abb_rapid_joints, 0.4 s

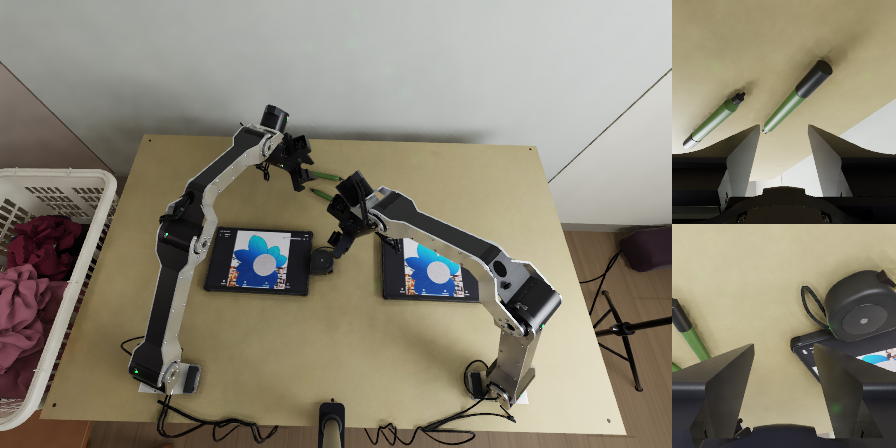R joints 45 114 86 -34 -9 -16, 330 3 70, 21 41 -89, -88 47 0, 47. L joints -17 144 124 -41 27 49, 528 76 46, 25 -56 -79, 96 27 11, 47. Camera -4 8 792, 44 0 -90, 3 -100 2
T_ROB_R: MoveAbsJ [44.8,114.3,86.1,-34.4,-8.9,-16.4], vmax, fine, tool0;
T_ROB_R: g_MoveTo 46.6;
T_ROB_L: MoveAbsJ [-17.3,144.3,124.0,-41.2,26.8,49.5], vmax, fine, tool0;
T_ROB_L: g_MoveTo 46.8;

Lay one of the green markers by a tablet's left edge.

T_ROB_R: g_MoveTo 46.4;
T_ROB_L: MoveAbsJ [-19.2,151.8,130.9,-40.4,26.4,48.0], vmax, fine, tool0;
T_ROB_L: g_MoveTo 7.6;
